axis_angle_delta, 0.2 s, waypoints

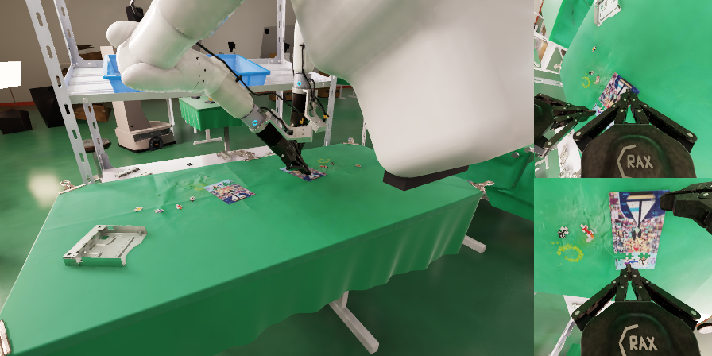R 464 -171 31, 4 1 -100, -20 98 0, 0. L 344 -138 26, -3 -69 -72, -69 53 -48, 0. Camera -345 385 381, 81 -43 -40, -47 -88 0

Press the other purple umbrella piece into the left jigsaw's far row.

right position: -0.8 1.4 1.0; rotation: -0.17 0.07 0.98 1.5
left position: 0.7 2.4 2.6; rotation: -0.81 -0.57 0.15 1.2
